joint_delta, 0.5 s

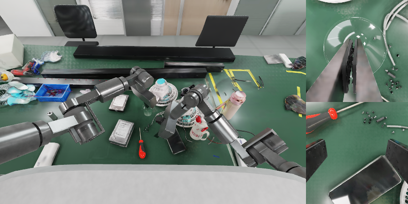R joints 141 -89 -130 -77 45 97 -28, 448 -34 111, 11 35 -93, 96 -27 1, 74. L joints -138 -113 142 -35 -25 71 -2, 635 34 79, 14 -15 -98, -71 -70 0, 2. Torso joints 303. Base. Head 0 52. Camera 59 2 821, 63 0 -77, 1 -100 1

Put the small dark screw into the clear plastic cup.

R500500500500500500500498 L488468519641467394533498 E500500
